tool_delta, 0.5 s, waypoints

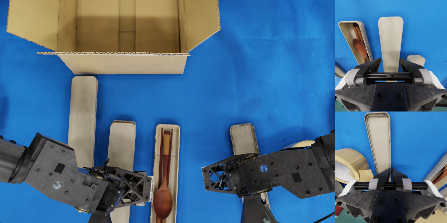R 162 662 12, 12 99 2, -98 12 -13, 2. L -86 651 -11, 6 100 2, -100 5 6, 60. Camera 681, 2 98 21, 100 -2 0

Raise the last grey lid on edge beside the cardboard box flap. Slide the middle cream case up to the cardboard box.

R499530468491500500498 L500500500500500500501
